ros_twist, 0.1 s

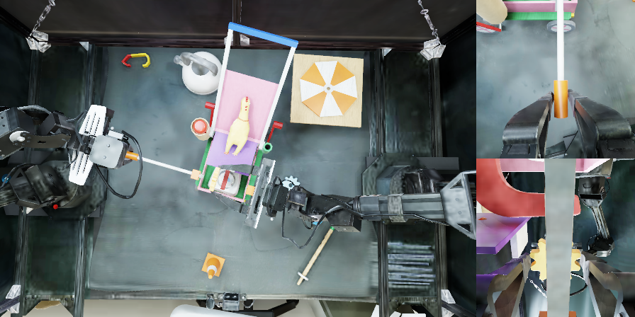R 14 35 211, 27 96 -2, -96 27 -1, 50. L 68 235 221, -12 -48 -87, -97 24 0, 14. Camera 11 3 855, 8 -1 -100, 1 -100 2

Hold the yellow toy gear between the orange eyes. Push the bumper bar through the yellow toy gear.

right_twist: {linear: {x: 0.000, y: 0.000, z: 0.000}, angular: {x: 0.00, y: 0.00, z: 0.00}}
right_gripper: {position: 0.036}
left_twist: {linear: {x: -0.011, y: -0.021, z: 0.002}, angular: {x: 0.00, y: 0.00, z: 0.00}}
left_gripper: {position: 0.000}
